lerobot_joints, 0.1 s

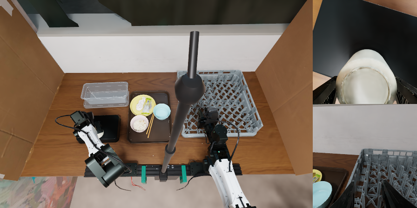R joints 6 24 11 9 -5 -1, 271 -211 245, 98 17 -6, 17 -98 1, 32. L joints 39 69 42 -40 7 18, 216 410 119, 37 18 -91, 36 -93 -3, 63. Camera -140 43 1006, 51 0 -86, -1 -100 0
{"right_j1.pos": 6.0, "right_j2.pos": 24.0, "right_j3.pos": 11.5, "right_j4.pos": 8.8, "right_j5.pos": -5.2, "right_j6.pos": -0.6, "right_grip.pos": 36, "left_j1.pos": 39.3, "left_j2.pos": 69.2, "left_j3.pos": 42.4, "left_j4.pos": -40.5, "left_j5.pos": 7.2, "left_j6.pos": 18.4, "left_grip.pos": 70}

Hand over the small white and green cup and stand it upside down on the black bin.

{"right_j1.pos": 5.1, "right_j2.pos": 23.1, "right_j3.pos": 8.7, "right_j4.pos": 10.0, "right_j5.pos": -3.3, "right_j6.pos": -3.2, "right_grip.pos": 37, "left_j1.pos": 39.7, "left_j2.pos": 69.5, "left_j3.pos": 42.3, "left_j4.pos": -40.4, "left_j5.pos": 6.9, "left_j6.pos": 18.6, "left_grip.pos": 25}
